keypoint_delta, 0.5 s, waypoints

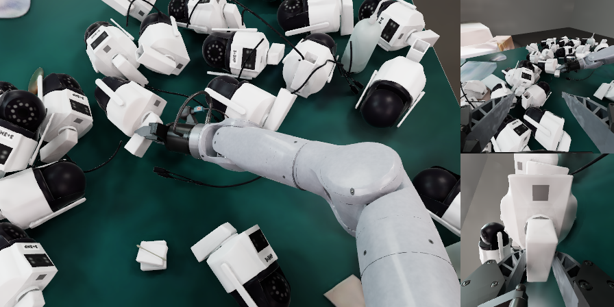R -205 755 422, -89 36 29, 42 89 19, 31. L -454 504 120, 23 55 80, 96 3 -29, 82. Camera 816, 0 90 44, 100 0 0

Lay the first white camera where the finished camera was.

R583380445503515480475458476 L500500500504500499496500501
